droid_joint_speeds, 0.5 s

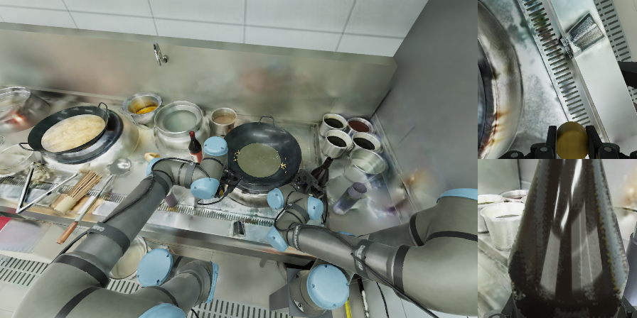R joints -38 -80 -146 -74 25 122, 435 -335 229, 58 -74 -34, -79 -62 1, 78. L joints -96 -71 -129 -69 91 110, 317 115 244, 0 0 -100, -90 44 0, 30. Camera -109 11 1011, 63 4 -77, 9 -100 2

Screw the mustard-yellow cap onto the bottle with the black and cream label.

[0.57, 0.07, 0.28, -1.13, 0.52, 0.92, 0.57, -0.49, -0.21, 0.69, -0.53, 0.02, -1.99, 1.00]
